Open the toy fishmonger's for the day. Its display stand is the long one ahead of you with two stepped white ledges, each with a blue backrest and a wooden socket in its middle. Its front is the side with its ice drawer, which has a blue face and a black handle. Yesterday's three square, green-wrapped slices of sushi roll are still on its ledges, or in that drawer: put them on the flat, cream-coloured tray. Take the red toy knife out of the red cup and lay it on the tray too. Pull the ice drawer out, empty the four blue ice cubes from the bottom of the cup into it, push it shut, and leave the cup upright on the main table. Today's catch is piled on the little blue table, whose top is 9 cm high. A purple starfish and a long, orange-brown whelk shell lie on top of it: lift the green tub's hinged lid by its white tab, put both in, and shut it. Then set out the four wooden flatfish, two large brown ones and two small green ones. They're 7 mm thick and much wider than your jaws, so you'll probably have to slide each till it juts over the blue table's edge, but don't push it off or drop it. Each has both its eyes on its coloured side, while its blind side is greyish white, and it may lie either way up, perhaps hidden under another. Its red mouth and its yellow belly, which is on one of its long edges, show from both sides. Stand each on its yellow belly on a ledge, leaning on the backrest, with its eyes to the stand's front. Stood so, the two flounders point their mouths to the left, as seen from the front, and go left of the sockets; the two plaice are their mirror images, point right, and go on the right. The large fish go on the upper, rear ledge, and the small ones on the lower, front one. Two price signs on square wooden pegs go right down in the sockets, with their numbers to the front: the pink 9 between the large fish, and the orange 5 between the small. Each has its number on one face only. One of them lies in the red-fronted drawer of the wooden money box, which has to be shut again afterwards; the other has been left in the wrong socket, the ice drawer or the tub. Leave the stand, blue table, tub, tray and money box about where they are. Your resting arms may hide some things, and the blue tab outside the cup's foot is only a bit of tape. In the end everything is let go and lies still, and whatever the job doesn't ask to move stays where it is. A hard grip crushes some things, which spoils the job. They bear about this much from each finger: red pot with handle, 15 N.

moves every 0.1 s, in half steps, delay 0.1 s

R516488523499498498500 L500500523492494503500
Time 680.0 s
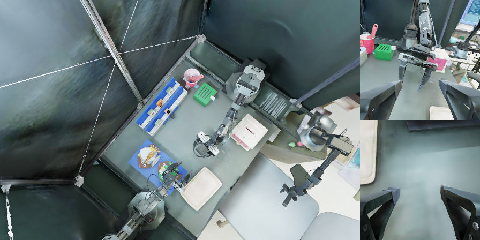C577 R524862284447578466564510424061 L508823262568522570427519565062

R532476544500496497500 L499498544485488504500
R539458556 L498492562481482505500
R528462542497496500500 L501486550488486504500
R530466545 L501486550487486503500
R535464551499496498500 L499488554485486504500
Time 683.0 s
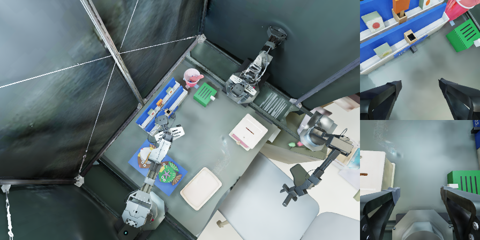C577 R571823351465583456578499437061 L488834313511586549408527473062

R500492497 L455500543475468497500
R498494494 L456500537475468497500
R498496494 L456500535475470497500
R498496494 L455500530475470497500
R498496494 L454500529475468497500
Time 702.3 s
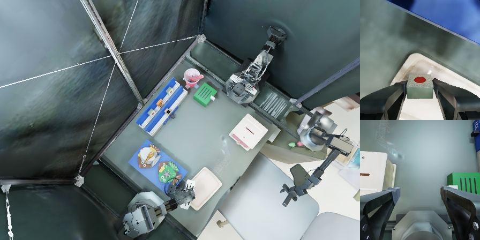C577 R571822350465582455578500438061 L511875224502600501473501404039

L495504497
L495504497498500501491
L495504497498500501490
L495504497500500503494
L492506496
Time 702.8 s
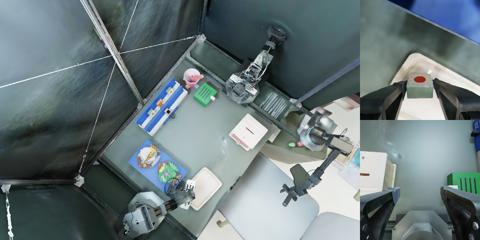C577 R571822350465582455578500438061 L511874224502600501473501404041

L492506496
L493506495
L493504495498500504512
L493504495498500504512
L493506495498500504507
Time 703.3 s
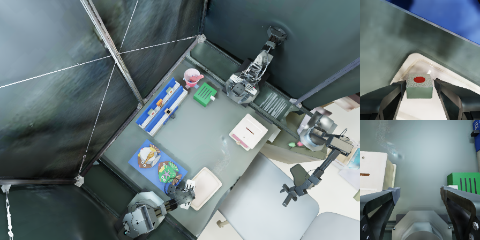C577 R571822350465582455578500438061 L511874225502600501473501404048

L493506495
L495504497
L495504497
L498466497498500501500
L504424499
L518406514502508493500
L527408525504514489500
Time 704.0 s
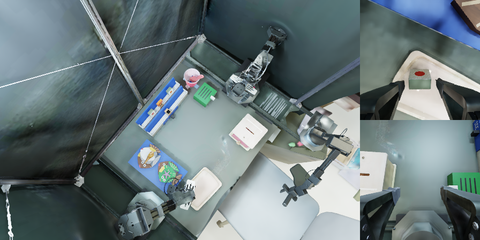C577 R571822350465582455578500438061 L512867225502600501473502404052

L532428541505526491500
L532444551507534492500
L529458556506538495500
L527464560508540497500
L521470560506540498500
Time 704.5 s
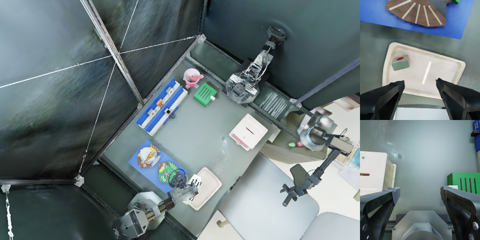C577 R571822350465582455578500438061 L517854233510599505453509412052

L520470561507540499500
L514470563507540499500
L513472561508540501500
L508474562508540501500
L504476563508540501500
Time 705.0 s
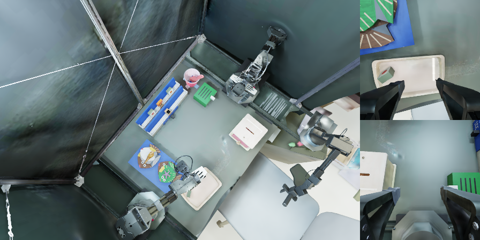C577 R571822350465582455578500438061 L521846246513599508424515436052

L501478566510540503500
L500476564510542503500
L495478565510542503500
L495478565510540503500
L492480565510540503505
